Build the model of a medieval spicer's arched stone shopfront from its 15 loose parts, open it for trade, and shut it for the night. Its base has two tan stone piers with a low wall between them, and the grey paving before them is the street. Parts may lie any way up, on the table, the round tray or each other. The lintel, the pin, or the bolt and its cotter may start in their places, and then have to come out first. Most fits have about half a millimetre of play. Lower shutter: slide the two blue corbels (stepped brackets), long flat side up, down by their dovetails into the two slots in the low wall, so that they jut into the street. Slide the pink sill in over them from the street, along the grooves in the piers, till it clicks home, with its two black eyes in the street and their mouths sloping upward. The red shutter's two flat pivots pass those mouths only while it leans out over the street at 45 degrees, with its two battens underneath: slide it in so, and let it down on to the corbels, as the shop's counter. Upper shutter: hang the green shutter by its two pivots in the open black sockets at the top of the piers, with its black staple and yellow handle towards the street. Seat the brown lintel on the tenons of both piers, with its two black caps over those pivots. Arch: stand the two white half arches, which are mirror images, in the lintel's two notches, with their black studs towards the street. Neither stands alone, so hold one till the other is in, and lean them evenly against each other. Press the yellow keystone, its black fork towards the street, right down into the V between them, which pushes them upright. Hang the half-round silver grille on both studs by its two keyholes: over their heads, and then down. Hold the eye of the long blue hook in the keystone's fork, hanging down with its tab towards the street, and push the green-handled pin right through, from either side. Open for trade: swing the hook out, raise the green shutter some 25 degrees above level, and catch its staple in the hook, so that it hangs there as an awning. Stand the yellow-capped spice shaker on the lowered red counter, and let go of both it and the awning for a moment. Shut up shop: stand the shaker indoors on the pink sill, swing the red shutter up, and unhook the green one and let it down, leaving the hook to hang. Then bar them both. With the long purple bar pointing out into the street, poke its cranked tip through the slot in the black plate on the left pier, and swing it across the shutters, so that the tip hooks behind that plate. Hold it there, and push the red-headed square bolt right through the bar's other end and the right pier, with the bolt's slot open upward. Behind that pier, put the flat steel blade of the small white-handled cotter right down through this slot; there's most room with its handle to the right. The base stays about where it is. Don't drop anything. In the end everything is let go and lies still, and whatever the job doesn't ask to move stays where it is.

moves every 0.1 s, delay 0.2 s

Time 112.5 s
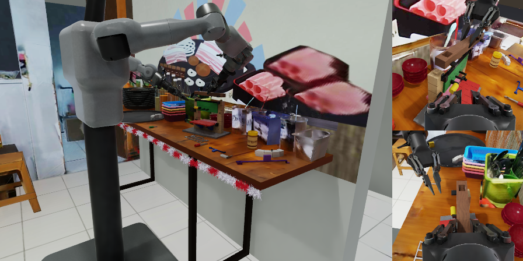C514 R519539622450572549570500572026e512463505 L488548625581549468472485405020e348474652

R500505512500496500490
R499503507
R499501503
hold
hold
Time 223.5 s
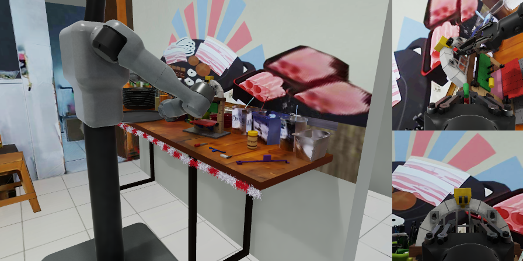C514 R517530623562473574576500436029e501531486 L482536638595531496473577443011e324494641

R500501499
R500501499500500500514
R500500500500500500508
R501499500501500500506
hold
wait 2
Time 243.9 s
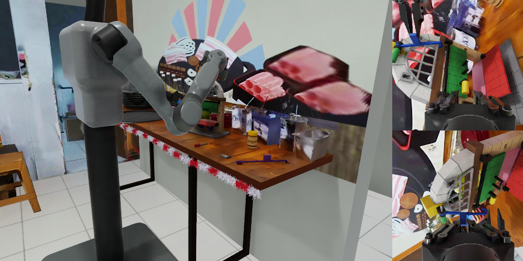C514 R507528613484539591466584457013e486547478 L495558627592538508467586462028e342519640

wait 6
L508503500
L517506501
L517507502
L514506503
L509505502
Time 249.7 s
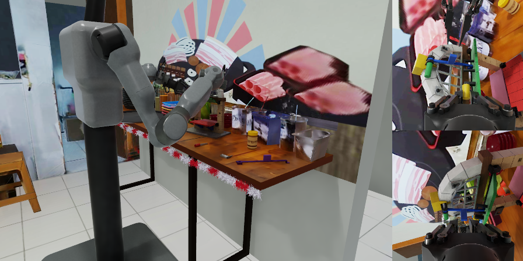C514 R510529608491519598483596480024e472555468 L501541626592539508467586461016e349522641

Re503498495
Re503497496
hold
hold
hold
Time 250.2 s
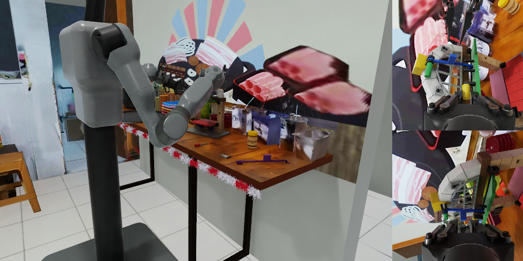C514 R510529607491519598483596480024e473555466 L501541626592539508467586461016e349522641

L499502498
L498504497
L497505497
L497506496
L497507496
L497507497
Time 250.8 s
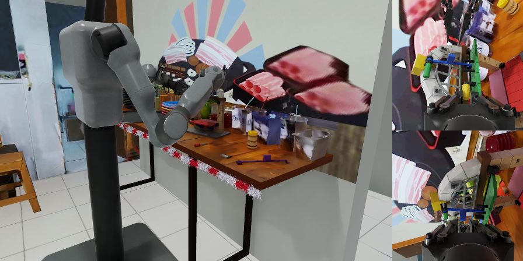C514 R510529608491519598483596480024e473555466 L501542626592538508468586461016e348522640

L498505497
L499504498e499505497
L499503499e499505497
hold
hold
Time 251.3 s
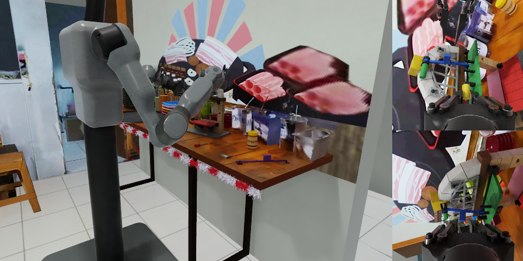C514 R510529608491519598483596480024e473555466 L500543625592538508468586461016e347523640

hold
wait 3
R500501490495503497540 L500501499
R501501480490507495540 L500502499
R502501469485510490535 L500502499500500500514
R505504464482511487516 L500501499500500500510
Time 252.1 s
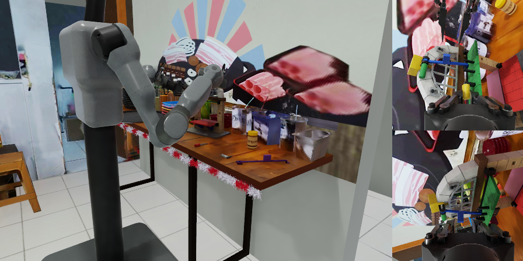C514 R511530605495524597483596475043e474554464 L500543625592538508468586461016e347524639

R507506462481511484506 L500501499500500500507
R508508462481511483500
R510510463481510483500e524472476
R512512465481509482500e527467476 Le499507496
R517517463480508479500 Le499508495
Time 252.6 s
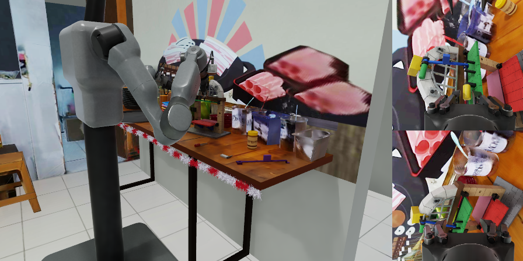C514 R516534587524552582496585448068e480547455 L500543625592538508468586461025e347524639

R517520465481506479500
R518524467483504479500e512473476 L491496500
R521527468483504479500e510472473 L483493499
R525533465482502478500 L480491499
R526536468483500478500 L480491498
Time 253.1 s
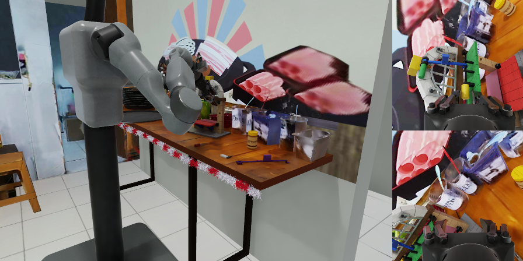C514 R526543569555559559515562423068e488534444 L498543624592538508468586461025e346525638

R529544468484498478500 L488494499e488498496
R531548469485496478500 L496497500e496505496
R533552468485495479500e494477473
R534553470486494479500e497480480
R533548474488493482500
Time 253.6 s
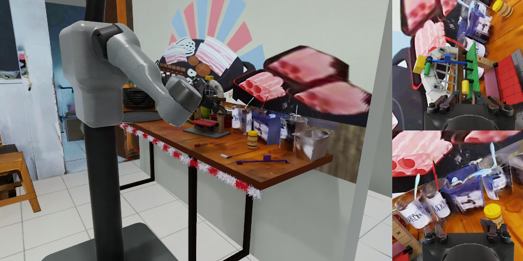C514 R543559556577543548538531413068e486525431 L492540624592538508468586461025e339523637

R530545478490493486500
R524533484493495489500
R518527487495496493500
R511518493497497495500 Le500507496
R510514494497498496500 Le500508495
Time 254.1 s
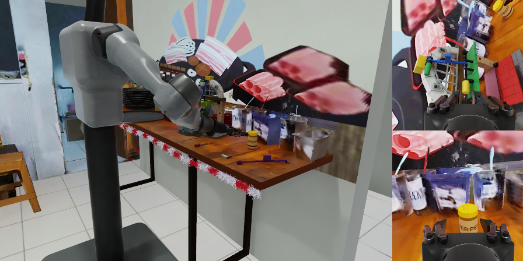C514 R558578547580527553554504416068e485520426 L492540624592538508468586461025e339523637

R504509498
R501504499
hold
hold
hold
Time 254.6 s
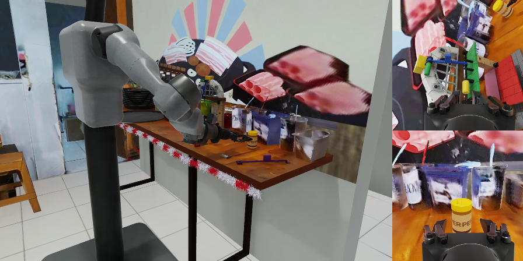C514 R561581545581526553555500417068e485521426 L492540624592538508468586461025e339525636

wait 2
R507503505
R513506509
R517505510
R515502509
R512501507
R509500505
R508500504
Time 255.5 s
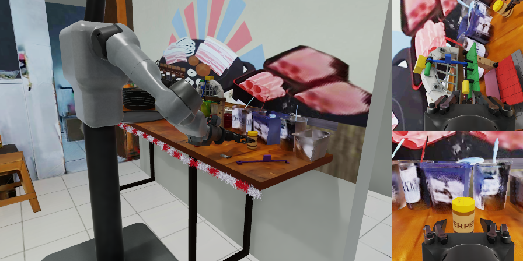C514 R566584549580526554556500417068e486524429 L492540624592538508468586461025e339525636

R508499503
R507500503
R507500503
R506499503
R505499502
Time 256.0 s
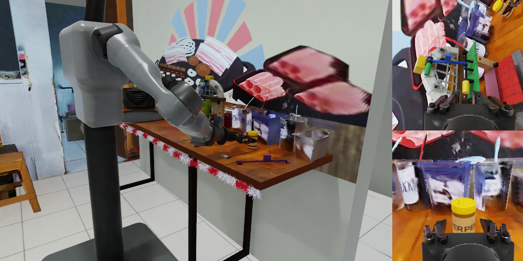C514 R568585551580526554556500417068e486526432 L492540624592538508468586461025e339525636

R505499502
R504499501500500500463
R503498500500500500463
R503498500500501500472
R503498499500501500485
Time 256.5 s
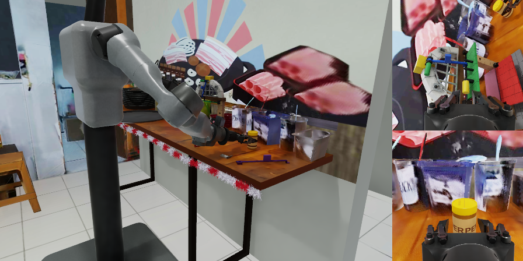C514 R569586552580526554556500417053e486527433 L492540624592538508468586461025e339525636

R502498500500500500485
R502498500500500500485
R502498499
R502498499
R502498499
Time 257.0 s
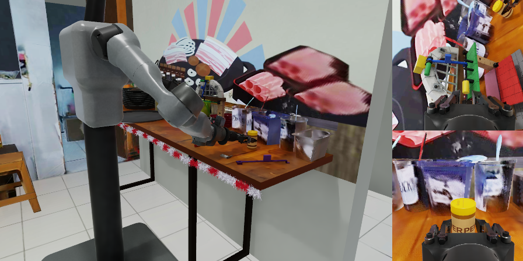C514 R570586552580526554556500417047e486527433 L492540624592538508468586461025e339525636

R502498499
R502498499
R502498499
R501498500
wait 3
R501490501 L498502500495501501500
R501482500 L496503500489503502500
R496470501 L494507505485503503500
R491465502 L493510507482502504500
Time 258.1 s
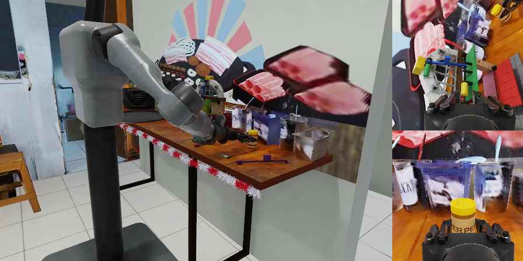C514 R570584552580527553555500417047e487526432 L492540622592539504466584457025e339525636

R469470509500497500490 L493514507481502505500
R451478513500496500490 L493515507481503506500
R440488520500495501490 L493518507481502507500
R439492524500494501490 L493519508482502507500e503508496
R440492530501494501490e502511512 L494523505481502508500e506511495
